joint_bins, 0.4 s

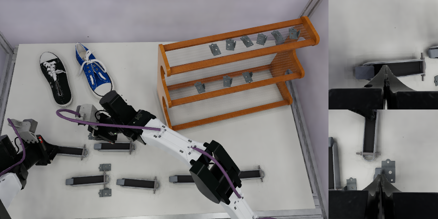R joints 48 131 107 -20 -31 -21, 329 182 87, 2 80 -60, 99 -9 -8, 2. L joints 23 84 30 6 40 5, 313 326 34, 72 -39 -57, -14 -89 43, 0. Camera 7 2 1003, 41 -5 -91, -4 -100 4

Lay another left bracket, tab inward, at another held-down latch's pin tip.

131 137 135 131 129 130 0 128 128 128 128 128 128 0
